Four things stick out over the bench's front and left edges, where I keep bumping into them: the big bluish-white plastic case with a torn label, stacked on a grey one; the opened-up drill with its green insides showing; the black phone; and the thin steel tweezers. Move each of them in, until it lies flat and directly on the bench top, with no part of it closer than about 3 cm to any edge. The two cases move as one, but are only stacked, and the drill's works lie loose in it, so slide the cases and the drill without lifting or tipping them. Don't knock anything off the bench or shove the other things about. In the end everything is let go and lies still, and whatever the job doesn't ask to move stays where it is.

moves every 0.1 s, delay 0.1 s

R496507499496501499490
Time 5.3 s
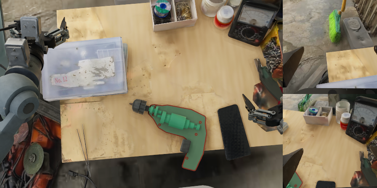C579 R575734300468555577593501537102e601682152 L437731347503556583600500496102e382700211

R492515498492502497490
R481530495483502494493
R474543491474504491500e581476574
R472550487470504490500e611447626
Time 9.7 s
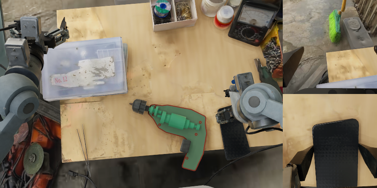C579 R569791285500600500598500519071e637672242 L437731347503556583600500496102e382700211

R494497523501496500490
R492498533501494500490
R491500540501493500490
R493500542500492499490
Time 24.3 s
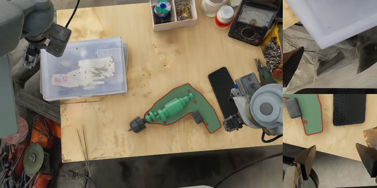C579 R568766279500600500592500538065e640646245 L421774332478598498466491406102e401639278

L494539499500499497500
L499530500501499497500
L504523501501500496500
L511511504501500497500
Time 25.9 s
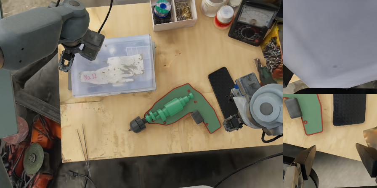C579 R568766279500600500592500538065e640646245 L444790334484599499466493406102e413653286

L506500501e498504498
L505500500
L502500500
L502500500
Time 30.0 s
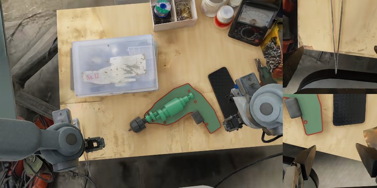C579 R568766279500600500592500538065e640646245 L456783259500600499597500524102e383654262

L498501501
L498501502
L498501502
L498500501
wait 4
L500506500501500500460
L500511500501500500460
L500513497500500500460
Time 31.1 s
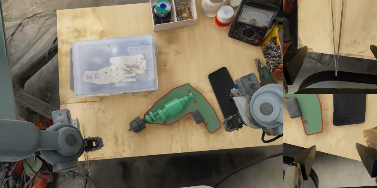C579 R568766279500600500592500538065e640646245 L456785260500600500597500524083e383654262

L500511498500500500461
L500509499499500500473
L500508499499500500485e500510498
L501508499e500511498
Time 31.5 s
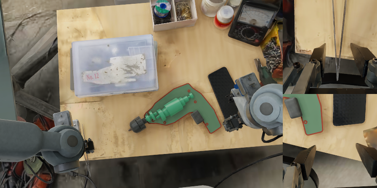C579 R568766279500600500592500538065e640646245 L456789259500600499597500524037e384657262

L501509499
L500506500
L501503500
L501501500
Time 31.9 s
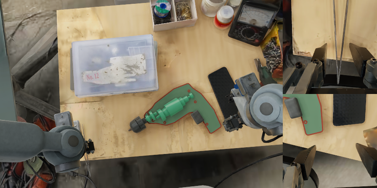C579 R568766279500600500592500538065e640646245 L456791258500600499597500524035e384659262

hold
hold
L501500501501500500466
L501500501501500500466
L501500499500501500477
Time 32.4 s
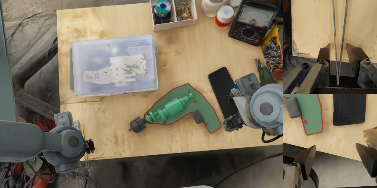C579 R568766279500600500592500538065e640646245 L456791259500600500597500524018e384660262

L501501499499501500490
L501501499500500500490
L500500499500500500490
L501497500500502500490
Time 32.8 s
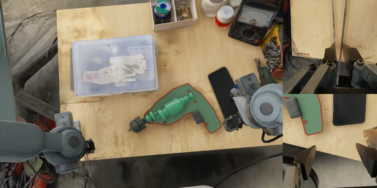C579 R568766279500600500592500538065e640646245 L456791259500600500597500524012e384659262

L501495502500505500490
L503496507500510500490
L504498510500514500490
L504499513500517501490
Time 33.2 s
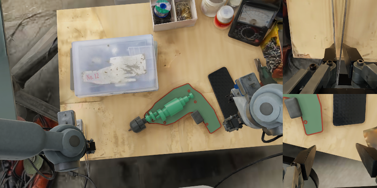C579 R568766279500600500592500538065e640646245 L457790260501600499599500514012e385658264

L504500514500518501490
L504500515501519500490e508495510
L503500514501518500490e507496508
L504500513500518500490
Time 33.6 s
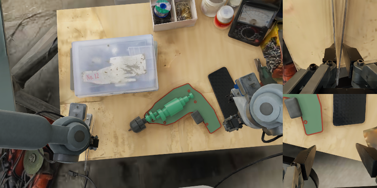C579 R568766279500600500592500538065e640646245 L459790264500600499599500487012e390655269

L505500515500519500490
L503500515501518501490
L503500515501518501490
L504500513500518500490
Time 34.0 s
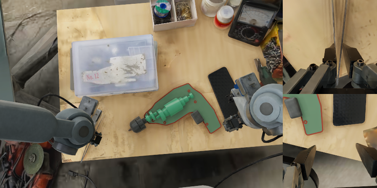C579 R568766279500600500592500538065e640646245 L461790269500600499592500461012e394653273

L504501514500518500490e509496508
L503502514500517500490e510497508
L505503513500516500490
L503502512501514501490
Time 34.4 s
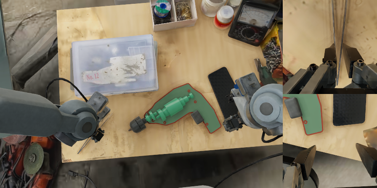C579 R568766279500600500592500538065e640646245 L464790274500600499579499439012e398651277

L501502509501511501490
L500501506500507500490
L500501504500504500490e515488511
L500500503e514489510
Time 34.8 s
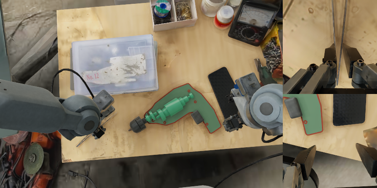C579 R568766279500600500592500538065e640646245 L465791276500600499570499429012e402649280

L499500502
hold
hold
hold
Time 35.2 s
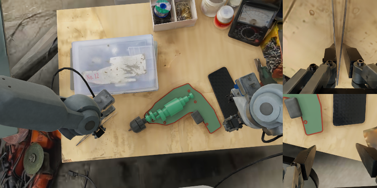C579 R568766279500600500592500538065e640646245 L464791277500600500569500428012e405647282

L500500500500500500520
L500499500500500500520
L500499500500500500516
L500499500500500500505e510492506
L500492500e509485506
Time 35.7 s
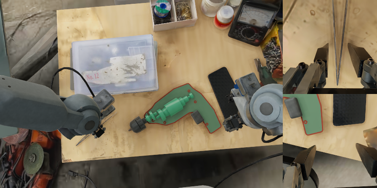C579 R568766279500600500592500538065e640646245 L464791277500600500570500428030e405646282

L500484501
L500467501
L500453499
L502452502
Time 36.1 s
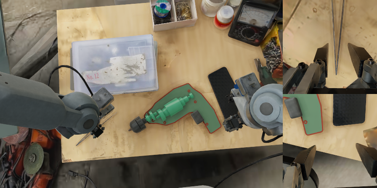C579 R568766279500600500592500538065e640646245 L464782277499600499570500428030e406638282

L502459501e500460490
L501472500e506467495
L500482501
L499493499
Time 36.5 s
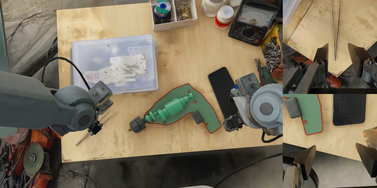C579 R568766279500600500592500538065e640646245 L465768277500600500570500428030e405624278

L499498499
Le503497501
Le503497501
hold
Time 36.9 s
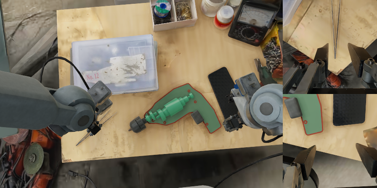C579 R568766279500600500592500538065e640646245 L464767277500600500570500428030e405622277

hold
hold
hold
hold
